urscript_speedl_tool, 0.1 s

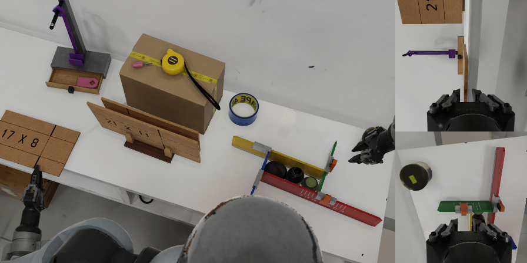R 404 1135 494, -30 94 14, -41 0 -91, 30. L -463 1298 518, 1 0 100, 0 100 0, 25. Camera 1300, 0 90 44, 100 0 0

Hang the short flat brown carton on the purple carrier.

speedl(in_tool([0.000, 0.000, 0.000, 0.00, 0.00, 0.00]), a=5) # right
rq_move(180) # right
speedl(in_tool([0.006, -0.003, 0.031, 0.00, 0.00, 0.00]), a=5) # left
rq_move(194) # left
